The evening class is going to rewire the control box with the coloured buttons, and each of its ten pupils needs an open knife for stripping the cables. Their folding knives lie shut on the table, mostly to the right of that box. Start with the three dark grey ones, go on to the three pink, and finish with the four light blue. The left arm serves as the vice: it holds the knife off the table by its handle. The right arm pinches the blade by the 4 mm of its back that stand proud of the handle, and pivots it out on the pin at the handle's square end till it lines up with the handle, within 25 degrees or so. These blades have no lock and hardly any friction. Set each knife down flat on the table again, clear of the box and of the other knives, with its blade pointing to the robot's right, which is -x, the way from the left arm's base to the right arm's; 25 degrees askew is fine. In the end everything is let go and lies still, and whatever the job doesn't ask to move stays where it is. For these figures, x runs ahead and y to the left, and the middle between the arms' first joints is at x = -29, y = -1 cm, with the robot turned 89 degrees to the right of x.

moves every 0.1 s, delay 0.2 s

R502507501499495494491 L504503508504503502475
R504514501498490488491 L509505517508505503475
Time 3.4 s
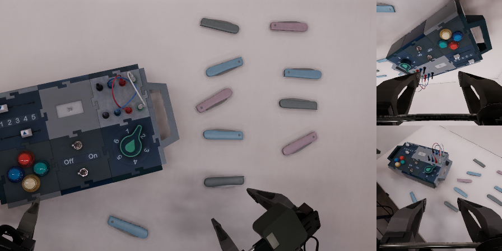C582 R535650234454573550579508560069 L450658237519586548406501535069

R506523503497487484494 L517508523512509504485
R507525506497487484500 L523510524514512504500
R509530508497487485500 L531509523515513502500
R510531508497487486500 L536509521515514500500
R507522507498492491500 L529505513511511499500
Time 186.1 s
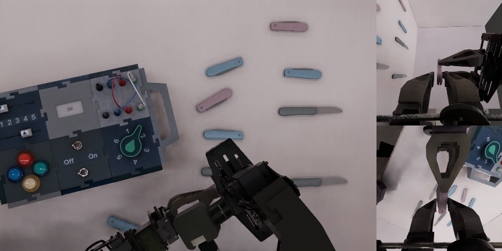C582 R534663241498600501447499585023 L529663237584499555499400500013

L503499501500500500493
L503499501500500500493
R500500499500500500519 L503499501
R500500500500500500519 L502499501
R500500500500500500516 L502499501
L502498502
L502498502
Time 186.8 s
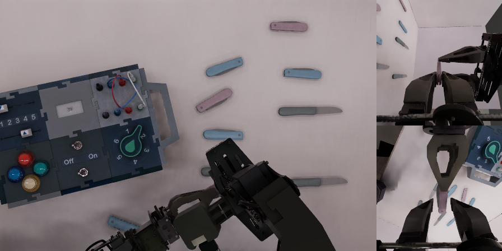C582 R534663241499600501446499584038 L530663237584500555500400500008

L502497501
L502497502
R500493500501501501500 L502498501481500488493
R499486500503501502500 L503497500461500476493
R498479499504500502500 L502497501454500472493
R496477500504500503500 L502498502459499476493
R496479500503500502500 L502497502466499480493
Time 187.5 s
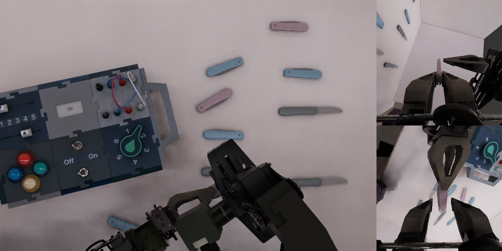C582 R535661241498600502446497584040 L530664237584500555481407530008

R496485502502501502500 L503499500481500489493
R497487501503501502500 L503497500478500486493
R496488501503501502500 L503497500472500483493
R496487501503500502500 L503497499469500481493
R496490501503500502500 L503497499481500488493
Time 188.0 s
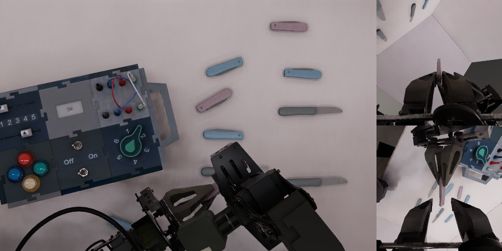C582 R534655241495600505446493584040 L530664238583502555457440567008

R497496501501501501468 L503498499473501483493
R498502501499501500468 L504497498460501476493
R499502501499501499480 L504497499470501482493
R499504501 L503497499488500492493
R499504501498500499500 L503496499
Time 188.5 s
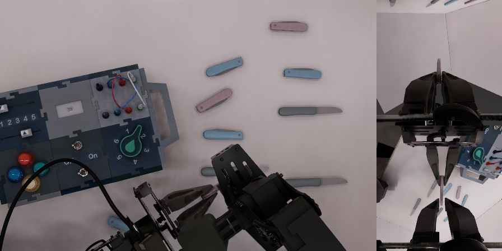C582 R533653240494600507446491584009 L530664237584502554446494584008

R499504501 L504496499
R499502501 L504497498
L504496499
L503497498
R498499502 L504496499
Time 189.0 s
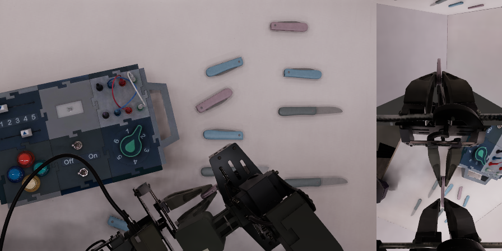C582 R533655240495600505446493584007 L530664238584503555445502584008

R499499501 L504497498
R499499502 L504497499
L504496499
R499499502 L504497498
L503497498
R499499501 L504497498
L504497498
L504497498
L504497498
L504497499
L503498499
L502498500
L503498499
L502498500
L502498499
L503498499
L503498499
L503498500
L502498500
L502498499
R498502500 L503498499
R496505500 L503497499
R497509500498500499500 L502497499
R498511499497500498500 L502498499
R500510499497500498500 L502498499
R500508499498501498500 L502498500
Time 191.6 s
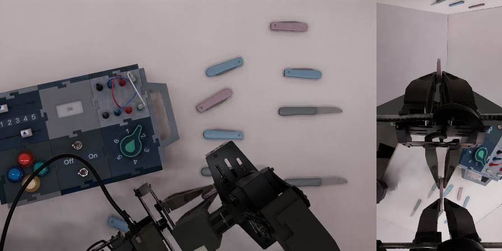C582 R532656241496600504446495584007 L530663237584502555445502584008

R499509499498500498500 L502498499
R499507499 L502498499
R500507500498500499500 L502498500
R501508499498500498500 L502498500
R500506499498500499494 L503497499
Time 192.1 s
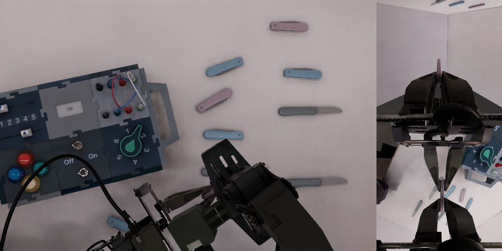C582 R532659241498600500446499584007 L530663237584502555445502584008

R500504499499500499494 L502497500
R501503499 L502496500
R501502499 L502496499
R501502499 L502496500
R500502499 L502496500
R501502499 L503495500
R500502500 L503495500
R500502500 L502496500
R501502499 L502496499
R501502499 L502496499
R500502499 L502496500
R501502499 L503495500
R501502499 L502496500
R501502499 L502496500
R500502499 L503495500
R501502499 L503494500
R500502499 L502496499
R501502499 L503495500
R501502499 L502496500
R500502499 L502496500
R501502499 L502496500
R501502499 L502496500
L502496500
R501502499 L502496499
R501502499 L503495500
L502495499
L503495500
R501502499 L502496499
R500502499 L502496499
R500496500501500501508 L502495500
R501491499503500502500 L502495500
R503487500504501503500 L502495499
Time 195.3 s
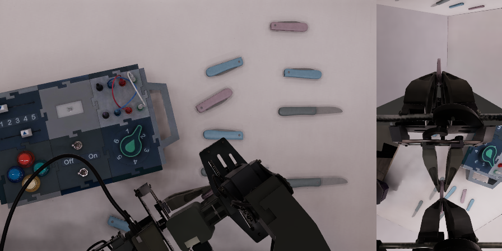C582 R532661241499600499446500584001 L530664237584503555445502584008

R505484502505500503500 L502496499
R507483503505500503500
R509483505505500503500
R510485505505501503500 L501502499
R510488505504501502500 L501502499
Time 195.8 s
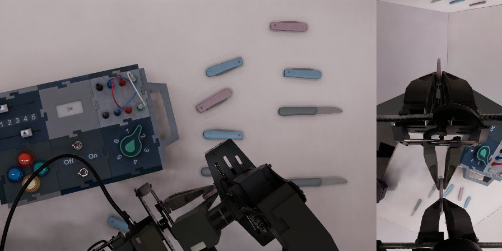C582 R533657241496600503446495584002 L530663237584501555445502584008

R508491504503501501500
R507495503
R505495503
R504496502
R504496502
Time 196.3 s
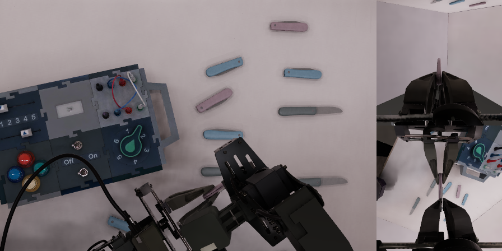C582 R535654243495600506446492584002 L530663237584501555445502584008

R503496502
R504496502
R503496501
R504496501
R503496501
R503496501
R503496502
R503496502
R503496501
R503496502
R503496502
R503496501
R503496502
R503496502
R503496501
R503496502
R503496502
R503496501
R503496502
R503496502
R503496502501501501516
R503496501501500501516
R503496501501500501511
R502496501 L499500502
R502497500 L499500502
R501496501 L499500502
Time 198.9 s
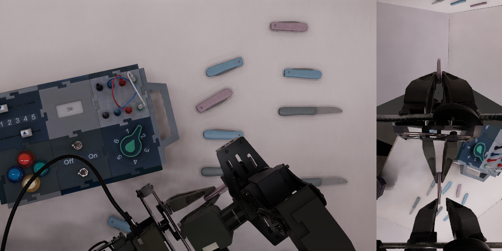C582 R536654243495600506446492584017 L531663237584502554446502584008

R501496501 L499500502
R499500499500501500500 L499500502
R496503498499500499500
R494505497 L499500502
R494506496498500499500 L499500503
R494506496 L499500503
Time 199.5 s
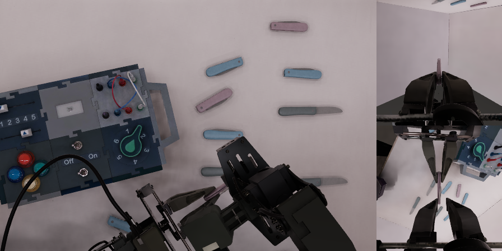C582 R535654243495600506446492584017 L531663237584502554446502584008

R495507496498500498500 L499500502
R494508495497500498500 L499500502
R496505496498500499495 L499500502
R498503498499500499495 L499500502
R499501498499500500495 L499499502
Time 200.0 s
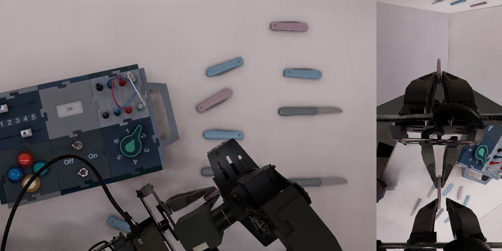C582 R533656242496600504446494584017 L531663237584502554446502584008

R499501498499500500495 L499499502
R499501498499500500495 L499500502
hold
hold
hold
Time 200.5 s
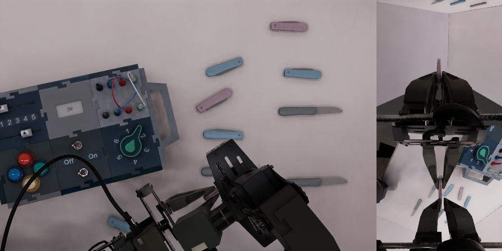C582 R533656241497600503446495584006 L531663237584502554446502584008

hold
hold
R499500500500500500496
hold
hold
hold
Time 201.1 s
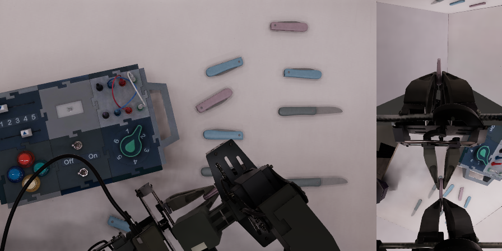C582 R533657241497600503446496584002 L530663237584502554446502584008

hold
R500500500500500500508
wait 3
R503496502502500501500
R506493504
R513489508504500502500
R520485512506500502500
R527487516506501501500
R532491519506502500508 L498503500
R536498521504503498500 L499502499
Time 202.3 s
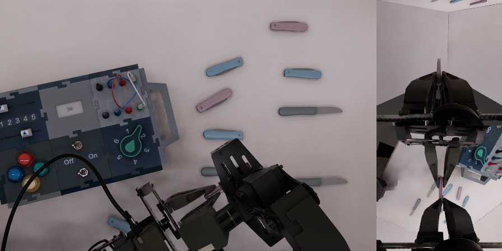C582 R534654242494600505445493583003 L531662238584501554446501584008

R539503521502503497500 L500501498
R537511519499503496508 L499498498
R533517516497503495500 L500496498
R524522511495502496500 L500496498
R516523508495500497500 L500497498
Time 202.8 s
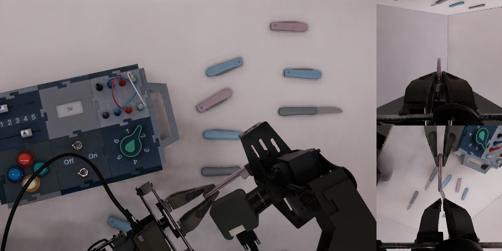C582 R545655249495600507446491584003 L531664238584503554446501584008

R511526505494500497500 L500497498
R507527501492500497500 L500497498
R503525498492500497500 L500497498
R501522497493500498500 L500497498
R500514497496500498500 L500497498
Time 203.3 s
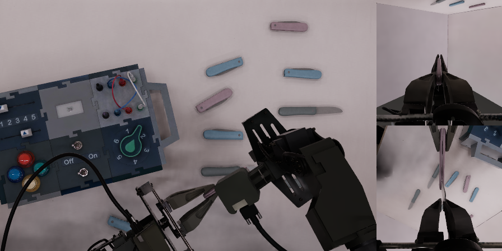C582 R549666252500600498446502584003 L531664238584502554446501584008

R500509498 L500497498
R500503498499500499518 L500498498
R502502498499501499518
R502501498499501500511 L500498498
R503500498
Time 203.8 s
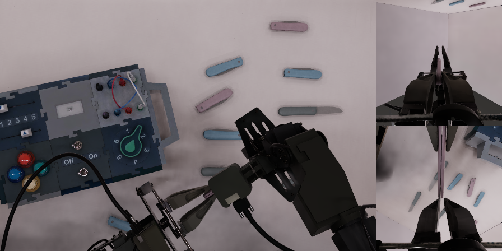C582 R548671252501600494446506584014 L531663238584502554446501584008

R503500498
R503500498
R502500497
R500490497502500500527
R498479496505500501527
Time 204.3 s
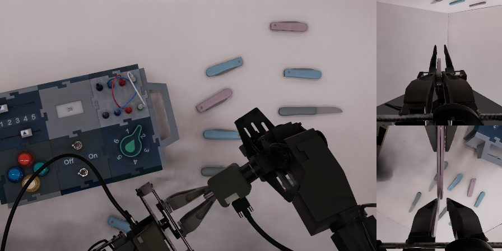C582 R548671252501600493446506584020 L531663237584502554446501584008

R490469492507500502516 L500500500483500490493
R485464489508501502500 L500500500465500480493
R487473490506501502500 L500500501469500482493
R485482490504500501500 L500501501469500483493
R483489489 L500501501467500482493
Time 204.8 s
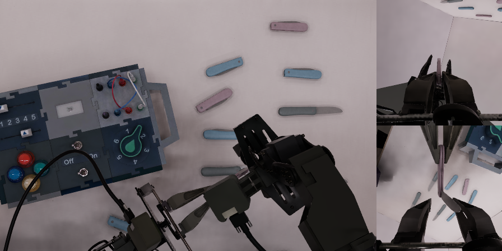C582 R544662249499600500446499584046 L531663237584501554448531580008

R482491488502500501500 L499502501468500482493
R486497491500500500500 L498502502470500483493
R491502494 L499501502471500484493
R494506494498500499500 L498502503475499486493
R495506495497500498500 L499502503480499489493
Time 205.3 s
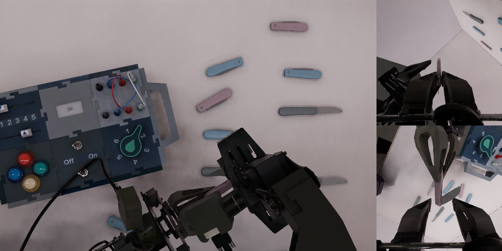C582 R537659245497600502446497584046 L531662237585501552467578553008

R497506496 L498502503485499493493
R499506497 L499502502481500490493
R499506498498501499500 L499502502474500486493
R500508498498501498500 L499502502470500484493
R500507497 L498503503477499488493
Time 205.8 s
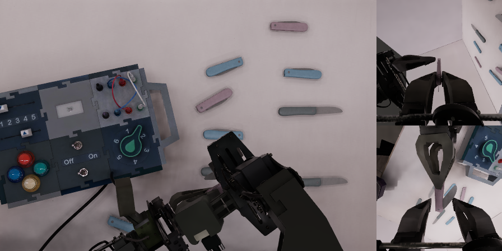C582 R535661243499600500446500584046 L531662237586500552486596522008

R501504498 L499502502489499494493
R502502499 L499501502497499499493
R503502499 L499501502
R503502499 L499502502
R503502499 L499502502
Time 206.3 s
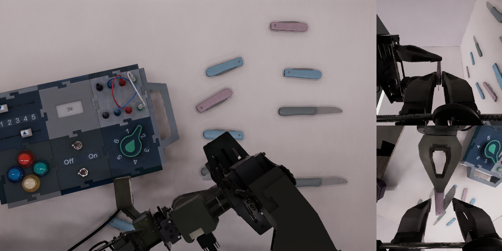C582 R534663243500600498446501584046 L531662237585500552501600499008

R503502499 L499501502
R503501499 L499502502
R503501498
R503501499 L499501502
R503500499 L499502502
R503501499 L499501502
R503501499
R503500499
R503500499
R503500499
R502500500
R502501499 L499502501
R502500499
R502500499
R503500499
R502500499
R502500500
R502500499
R502500499
R503500500
R502493500501500501500
R502487499503500502500
R501481498504500503500
R499479498504501503500
R499482497504500502500
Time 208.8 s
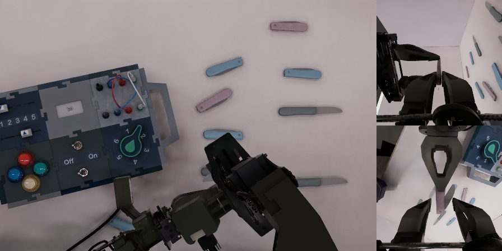C582 R534661243499600499446500584046 L531662237585501552500600499008

R499484498503500502500
R498487500503500502500
R499489500503501502500 L500499500509500505493
R497488499504501502500 L500499500518500510493
R497488498504501502500 L500500499523500513493
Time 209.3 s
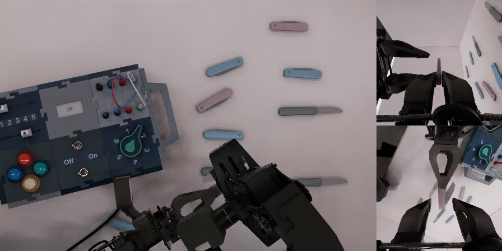C582 R534656241497600502446497584046 L531662237585501552499600500008

R497488498503500502500 L500499500524500513493
R499491498503500502500 L500500500518500510493
R500494499 L500501500528500516493
R500496500 L500501500541500524493
R501498499 L500500500550500529493
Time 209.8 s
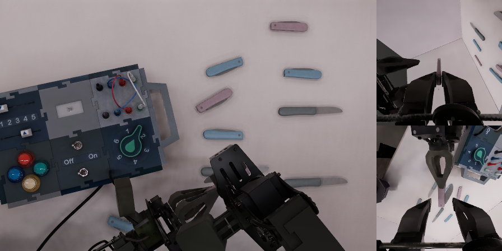C582 R533653240495600506446492584046 L531662237585501552478592534008

R501498500 L500500499551500530493
R501498500500501500476 L501500499551501530493
R501498500500501500476 L501500499551501530493
R501498500500501500486 L500500499532500518493
L500499500512500506493
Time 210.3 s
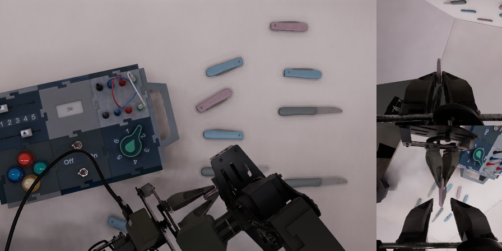C582 R533652240494600506446492584031 L531663237584502554447523582008

hold
R500498501
R500498501
R500498501
hold
R500503501499500500500
R499506502499500499500
R500509503498500498500
R500508503
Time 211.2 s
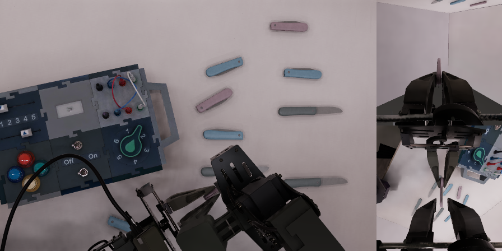C582 R533653240495600505447493584024 L531663237584501554446501584008

R500508501498500499495
R501508501498500499495
R501509501497500498495
R501508500497500498495
R501505500498500499495
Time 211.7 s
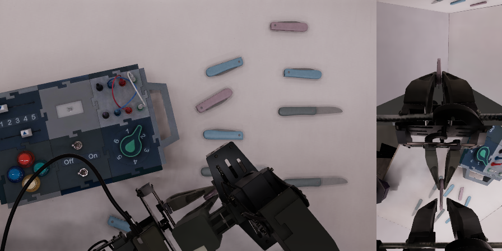C582 R533656240497600503446496584019 L531663237584501554446501584008

R500501501500500500495
R501501501500500500495
R501501501500500500495
hold
hold
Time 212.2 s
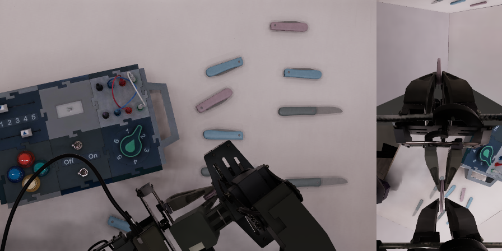C582 R533658240498600501446498584009 L531663237584501554446501584008

hold
hold
hold
R501500500500500500495
R501500500500500500495
hold
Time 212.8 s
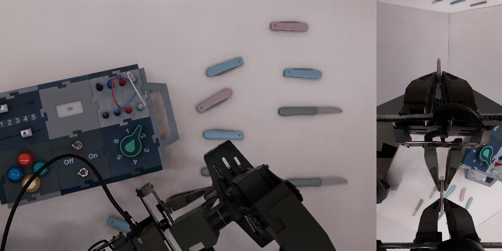C582 R533658240498600501446498584004 L531663237584501554446501584008

hold
hold
R501500500500500500508
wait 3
R502497501
R504494502502500501500
R507490504503500502500
R509486506505500502500
R512485507505500502500
R512486508505501502508
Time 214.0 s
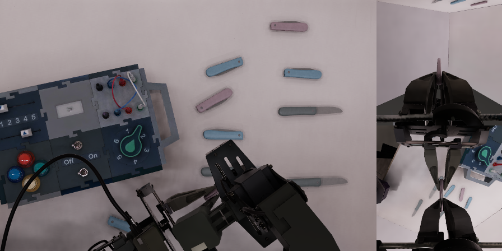C582 R533657241496600502446496584002 L531663237584501554446501584008

R510490506504501501515
R507493505503501500515
R503497502502500500510
hold
R501498501
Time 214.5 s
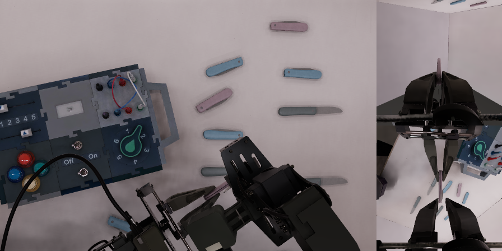C582 R537653243495600506447492584016 L531663237584501554446501584008

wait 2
R498501498499500499500
R496504497
R494506496498500499500
R493508495497500499500
R493508495497500498500
R492508495497499499500
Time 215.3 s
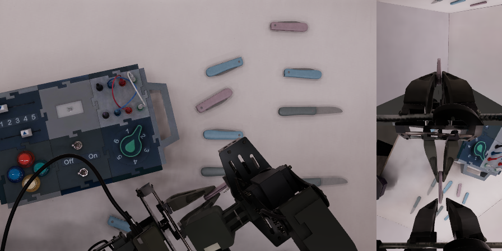C582 R536654243495600506447492584017 L531663237584501554446501584008

R493507495497500499500
R494506496
R495505496498500499495
R496503497499499499495
R498502498499500499495
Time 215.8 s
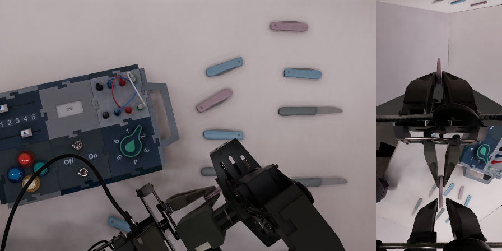C582 R534656241497600503447496584016 L531663237584501554446501584008

R498502498499500499495
R498502499499500500495
R498501499
R498501499
hold
